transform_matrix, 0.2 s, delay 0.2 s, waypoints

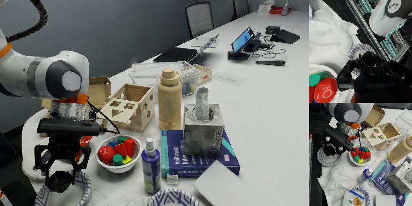R 187 98 84, -50 -23 -83, -77 56 31, 61. Camera 69 -349 558, 65 55 -53, 63 -78 -4
matrix: -0.393 -0.768 -0.505 0.187 -0.798 0.558 -0.227 0.098 0.456 0.314 -0.833 0.084; gripper: 0.061

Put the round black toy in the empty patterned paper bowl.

matrix: -0.396 -0.768 -0.504 0.177 -0.799 0.558 -0.223 0.087 0.453 0.314 -0.835 0.062; gripper: 0.021
